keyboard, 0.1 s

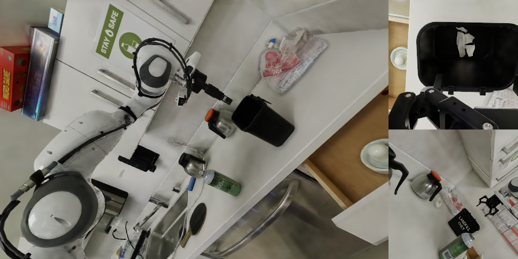R -97 207 612, 1 100 -1, -15 1 99, 88. Camera 454, -39 23 89, 51 86 0

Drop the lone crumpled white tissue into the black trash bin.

esc
